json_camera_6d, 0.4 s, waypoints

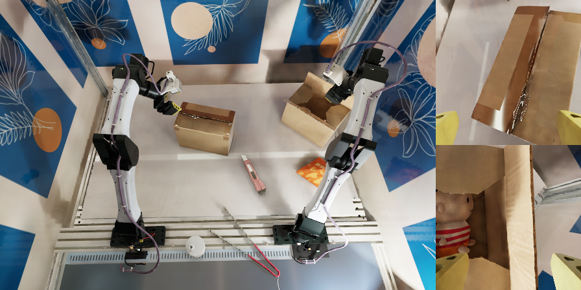R 462 -220 977, -4 -8 100, 64 -77 -4, 63. L -152 -171 955, 73 19 65, 11 91 -39, 74. Camera 998, -1 -50 -87
{"right": {"position": [0.462, -0.220, 0.977], "rotation": [-0.765, -0.639, -0.084, 0.643, -0.765, -0.037], "gripper": 0.063}, "left": {"position": [-0.152, -0.171, 0.955], "rotation": [0.671, -0.357, -0.650, 0.107, 0.914, -0.392], "gripper": 0.074}}

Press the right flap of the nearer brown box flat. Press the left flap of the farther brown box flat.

{"right": {"position": [0.473, -0.244, 1.025], "rotation": [-0.804, -0.561, -0.197, 0.582, -0.811, -0.066], "gripper": 0.064}, "left": {"position": [-0.110, -0.150, 1.001], "rotation": [0.729, -0.368, -0.578, 0.068, 0.878, -0.474], "gripper": 0.046}}
